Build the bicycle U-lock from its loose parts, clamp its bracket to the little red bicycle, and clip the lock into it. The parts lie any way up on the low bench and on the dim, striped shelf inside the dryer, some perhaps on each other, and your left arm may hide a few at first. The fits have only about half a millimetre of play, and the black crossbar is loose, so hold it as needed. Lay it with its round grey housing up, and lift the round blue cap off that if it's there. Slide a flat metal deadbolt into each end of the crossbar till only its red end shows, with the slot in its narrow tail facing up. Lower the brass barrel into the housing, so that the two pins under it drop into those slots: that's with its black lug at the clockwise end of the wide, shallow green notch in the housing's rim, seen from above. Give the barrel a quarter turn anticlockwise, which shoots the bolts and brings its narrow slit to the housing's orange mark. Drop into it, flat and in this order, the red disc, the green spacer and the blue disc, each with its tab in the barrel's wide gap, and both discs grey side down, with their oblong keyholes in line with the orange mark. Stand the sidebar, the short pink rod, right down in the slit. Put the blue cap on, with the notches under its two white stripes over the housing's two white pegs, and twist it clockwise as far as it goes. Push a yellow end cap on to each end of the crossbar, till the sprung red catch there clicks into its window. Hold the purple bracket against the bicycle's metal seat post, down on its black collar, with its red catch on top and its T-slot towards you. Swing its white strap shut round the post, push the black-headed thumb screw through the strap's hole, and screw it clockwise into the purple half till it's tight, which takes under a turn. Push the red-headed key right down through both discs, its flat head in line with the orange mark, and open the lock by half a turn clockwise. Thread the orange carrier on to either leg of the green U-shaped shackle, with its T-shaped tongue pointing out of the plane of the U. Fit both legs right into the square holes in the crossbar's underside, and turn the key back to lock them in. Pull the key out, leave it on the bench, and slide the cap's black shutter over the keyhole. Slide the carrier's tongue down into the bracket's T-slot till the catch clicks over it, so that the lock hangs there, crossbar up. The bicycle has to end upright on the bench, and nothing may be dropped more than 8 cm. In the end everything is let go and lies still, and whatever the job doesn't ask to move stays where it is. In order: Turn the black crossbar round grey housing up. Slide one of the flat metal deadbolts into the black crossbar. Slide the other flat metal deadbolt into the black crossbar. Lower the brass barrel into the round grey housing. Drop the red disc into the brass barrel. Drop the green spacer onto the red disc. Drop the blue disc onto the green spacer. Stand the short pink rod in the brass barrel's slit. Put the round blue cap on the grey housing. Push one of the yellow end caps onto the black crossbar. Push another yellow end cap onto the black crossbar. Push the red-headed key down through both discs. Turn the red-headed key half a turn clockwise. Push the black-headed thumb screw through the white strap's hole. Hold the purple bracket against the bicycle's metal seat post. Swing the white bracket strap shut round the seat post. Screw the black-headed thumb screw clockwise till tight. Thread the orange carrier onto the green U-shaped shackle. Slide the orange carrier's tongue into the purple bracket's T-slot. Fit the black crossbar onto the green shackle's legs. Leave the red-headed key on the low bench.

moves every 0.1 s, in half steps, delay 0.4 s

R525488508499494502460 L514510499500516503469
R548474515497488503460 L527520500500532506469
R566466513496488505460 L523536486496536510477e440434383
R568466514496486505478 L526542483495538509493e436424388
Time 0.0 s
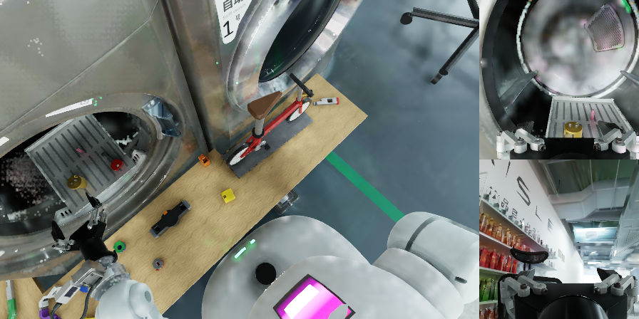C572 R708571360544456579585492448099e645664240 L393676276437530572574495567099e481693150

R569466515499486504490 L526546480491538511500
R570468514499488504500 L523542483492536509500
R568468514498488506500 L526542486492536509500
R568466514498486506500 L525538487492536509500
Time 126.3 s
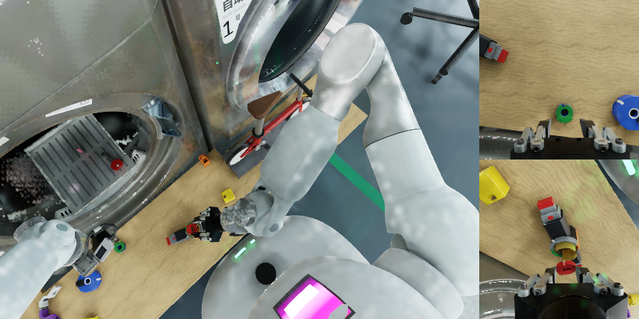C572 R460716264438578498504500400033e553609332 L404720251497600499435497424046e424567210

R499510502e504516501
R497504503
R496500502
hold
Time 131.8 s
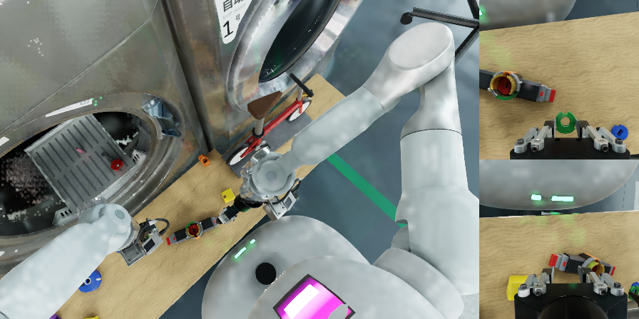C572 R483718273459589479429455447041e587615334 L435716259498600499418498443032e429563214

R496494502468562488500e530550484 L553494512500512500490e495514509
R490488499474550493500 L543496509500510500490e484522500
R493490502487526497500 L527500503
R497492497489520498500 L518500500498504499490
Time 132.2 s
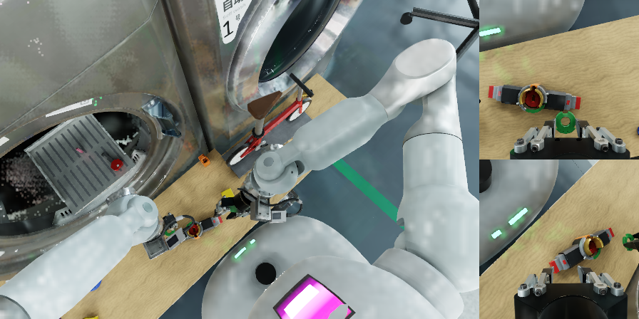C572 R483719275457588478410460515041e594624332 L448714263497600499412497452032e429564216

R498496499486526495500 L519496503
R498496499486524495500 L522496506500506500490e484520494
R496494499489520498500 L519498503e477526490
R500498500490518496500e478448516 L520500499
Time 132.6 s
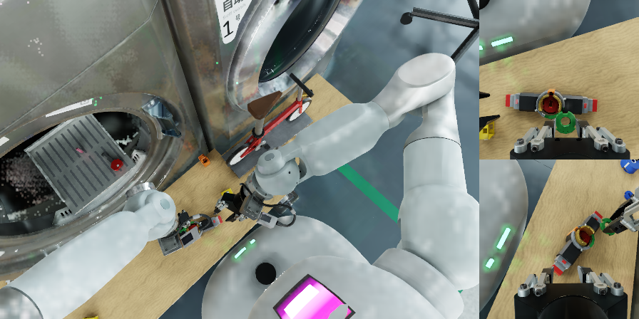C572 R483718275455587477417469546041e598631330 L455714264497600499410497457032e429567218

R507504495490516494500e477452514 L515500498498502499490
R508506491490516494500 L513498503
R505504491491514495500 L514498502500504500490e487520497
R501500493477544490500e483476507 L509498502e481522488
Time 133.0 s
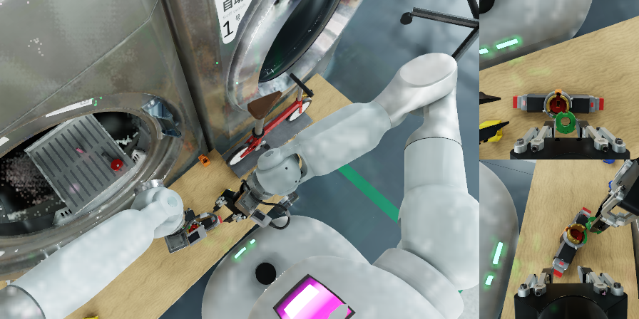C572 R482717276453585477427478565041e598630330 L459713266497600499408497460032e427569218

R500498494461574484500e492488503 L505500497
R504502493474548488500 L501500496
R502500494491516495500
R498496496
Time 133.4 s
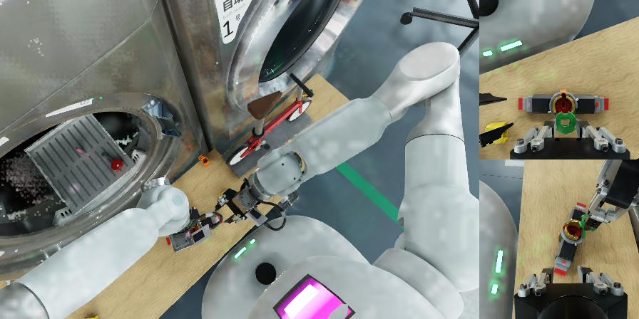C572 R483718276453585477439487578041e596624331 L461713266497600499408497462032e426571218

R500496494
R500496494
R500498494
R500498494
